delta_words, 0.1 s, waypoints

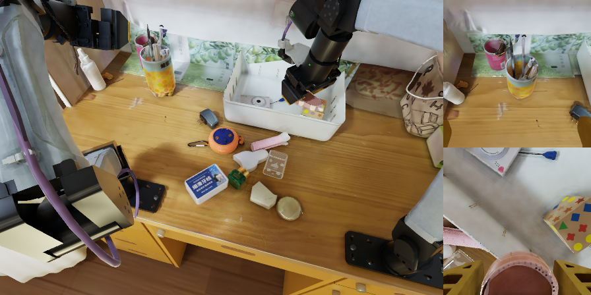R 198 423 458, -5 98 19, 88 -5 48, 48. L -233 258 461, 19 55 82, 98 0 -22, 93. Camera 560, 1 82 58, 100 -1 0

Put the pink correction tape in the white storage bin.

R left 5 up 8 away 9 ccw 5 tipleft 3 close 44 L right 0 tipaway 0
